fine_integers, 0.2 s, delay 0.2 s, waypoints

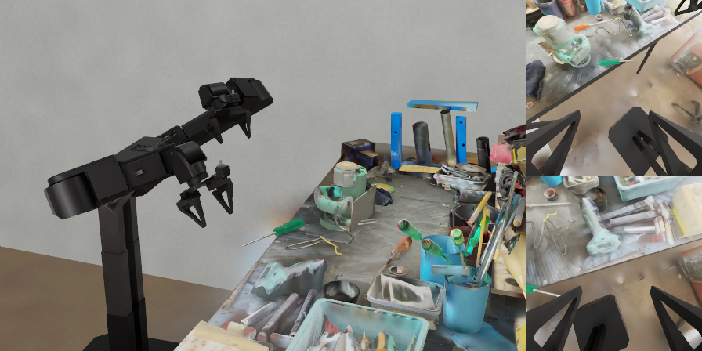R 516 -423 169, 53 -20 -83, -36 -93 0, 99. L 412 39 233, 52 -45 -72, -66 -75 -1, 99. Base. Camera 1018 -1770 800, -26 90 -34, 96 27 0
51566,-42261,16915,28549,-5377,8804,9905,41226,3893,23258,25235,-9592,10134,9924,0,0,0

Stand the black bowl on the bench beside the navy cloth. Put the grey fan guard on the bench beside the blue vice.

51568,-42242,16852,28522,-5357,8905,9905,41222,3892,23256,25215,-9815,10109,9924,2015,111,21
